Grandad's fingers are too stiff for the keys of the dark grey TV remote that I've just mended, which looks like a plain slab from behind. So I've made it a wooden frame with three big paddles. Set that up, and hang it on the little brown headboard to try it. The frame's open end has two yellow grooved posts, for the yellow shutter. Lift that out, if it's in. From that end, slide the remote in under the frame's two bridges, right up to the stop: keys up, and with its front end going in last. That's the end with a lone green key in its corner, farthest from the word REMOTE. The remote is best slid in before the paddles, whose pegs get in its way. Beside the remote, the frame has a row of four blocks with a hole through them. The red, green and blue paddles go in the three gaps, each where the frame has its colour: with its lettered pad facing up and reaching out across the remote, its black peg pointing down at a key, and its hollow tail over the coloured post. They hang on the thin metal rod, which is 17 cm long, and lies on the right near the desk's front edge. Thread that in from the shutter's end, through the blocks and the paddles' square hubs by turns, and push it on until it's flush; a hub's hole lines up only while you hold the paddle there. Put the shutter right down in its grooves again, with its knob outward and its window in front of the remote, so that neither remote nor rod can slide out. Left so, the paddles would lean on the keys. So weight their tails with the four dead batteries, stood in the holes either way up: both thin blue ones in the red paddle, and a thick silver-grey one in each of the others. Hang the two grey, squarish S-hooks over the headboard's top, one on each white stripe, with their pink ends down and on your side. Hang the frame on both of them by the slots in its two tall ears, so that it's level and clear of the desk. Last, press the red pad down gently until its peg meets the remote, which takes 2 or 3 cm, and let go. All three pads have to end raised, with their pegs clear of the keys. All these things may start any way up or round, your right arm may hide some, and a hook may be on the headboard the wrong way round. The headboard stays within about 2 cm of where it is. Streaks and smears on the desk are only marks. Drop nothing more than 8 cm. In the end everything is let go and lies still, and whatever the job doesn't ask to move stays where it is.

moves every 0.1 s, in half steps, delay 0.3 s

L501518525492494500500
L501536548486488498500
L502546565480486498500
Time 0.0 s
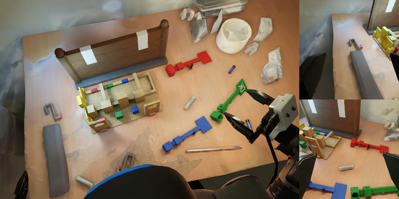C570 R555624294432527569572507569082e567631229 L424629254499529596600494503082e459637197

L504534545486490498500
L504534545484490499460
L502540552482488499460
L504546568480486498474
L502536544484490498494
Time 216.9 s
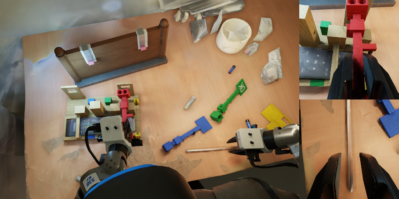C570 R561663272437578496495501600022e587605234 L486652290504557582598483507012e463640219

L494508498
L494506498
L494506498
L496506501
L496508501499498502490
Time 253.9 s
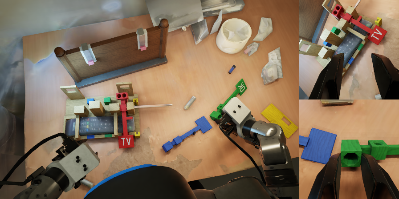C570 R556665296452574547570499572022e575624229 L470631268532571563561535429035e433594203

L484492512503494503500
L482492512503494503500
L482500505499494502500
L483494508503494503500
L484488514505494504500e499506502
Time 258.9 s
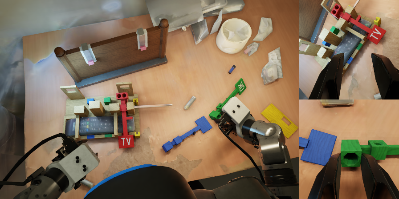C570 R556665296452574548569498572022e575624230 L470630268533571563561535429035e433594202

L485494508501494502500
L483494508501494502500
L483496508502494501500
L485494510503494503500
L484490514505494504500
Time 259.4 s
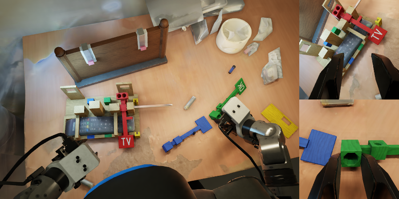C570 R556665296452574548569498572022e575624230 L470630268532571563560535429035e433594203

L482494512503494503500
L484500506499494502500
L483494510503494503500
L482490512505494504500
L482492512503494503500
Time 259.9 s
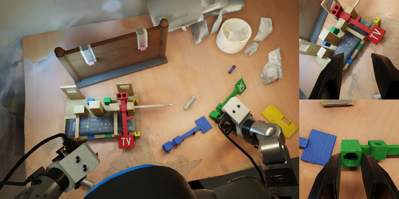C570 R556665296452574548569498572022e575624230 L470631267533571562561534428035e433594203

L482490513505494504500e499506502
L482492512503494505500e499506502
L481496509503492505500
L483494510503494505500
L483498508501494502500
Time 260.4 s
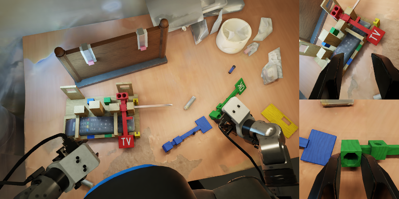C570 R556665296452574548569498572022e575624230 L470630268534571562561534428035e433594202

L485494510503494503500
L485494510503494503500
L485494510503494503500
L485496508502494501500
L485496508502494501500
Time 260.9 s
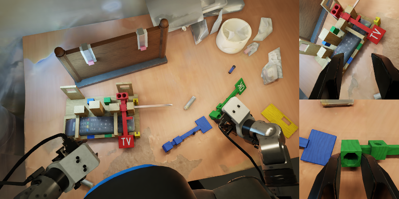C570 R556665296452574548569498572022e575624230 L470630268533571563560535429035e433594203

L485492510504494501500
L484490514505494504500
L482492512505494504500
L483494510503494503500
L482494512503494503500
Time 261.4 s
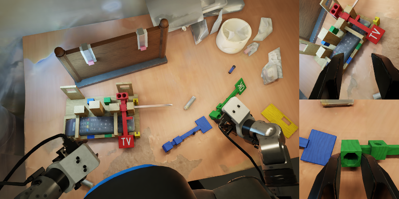C570 R556665296452574548569498572022e575624230 L470631267533571562561534428035e433594203

L484488514507494504500
L482494512503494503500
L482494512503494503500
L482490513505494505500
L480494511503492505500
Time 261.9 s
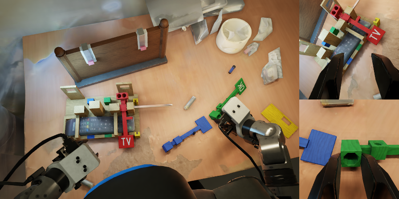C570 R556665296452574548569498572022e575624230 L470631267533571562561534428035e433594203

L481496509503492505500
L484498506501494502500
L486496506
L485492510503494503500
L484490512503494503500
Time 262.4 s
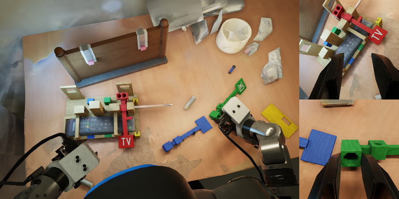C570 R556665296452574548569498572022e575624230 L470631268533571562561535429035e433594203

L483496508501494502500
L484498506501494502500
L483494510501494502500
L484490512505494504500
L483494510503494503500
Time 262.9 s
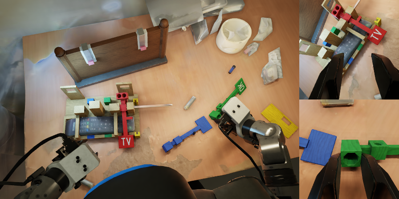C570 R556665296452574548569498572022e575624230 L470631267533571562561534428035e433594203

L483498508501494502500
L484490512505494504500
L482490512503494503500
L483494510503494503500
L483494510501494502500
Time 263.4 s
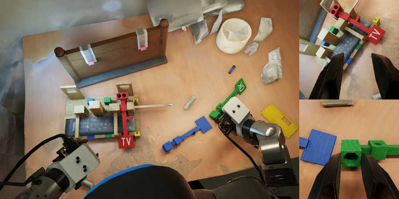C570 R556665296452574548569498572022e575624230 L470631267533571562561534429035e433594202

L483492510503494503500
L483494510503494503500
L483496510503494503500
L484490512505494505500
L482492512505494505500
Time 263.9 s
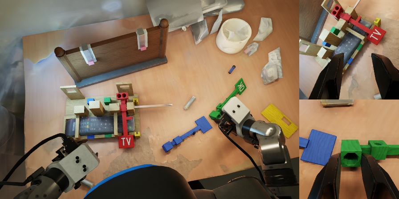C570 R556665296452574548569498572022e575624230 L470631267533571562561534428035e433594202

L483496508501494502500
L484498506499494502500
L484490512503494503500
L482492512503494503500
L483498508501492502500
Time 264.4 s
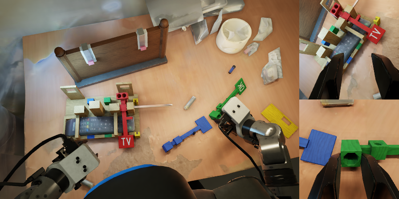C570 R556665296452574548569498572022e575624230 L470631267533571562561535428035e433594202

L483496510501494502500
L485492510503494503500
L483496508501494502500
L483496508501494502500
L483494510503494503500
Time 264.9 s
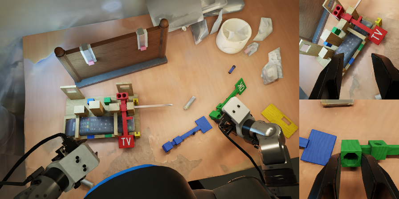C570 R556665296452574548569498572022e575624230 L470630268533571563560536429035e433594203

L485492510503494503500
L482492512503494503500
L483492510503494503500
L483498508501494502500
L483492510503494503500
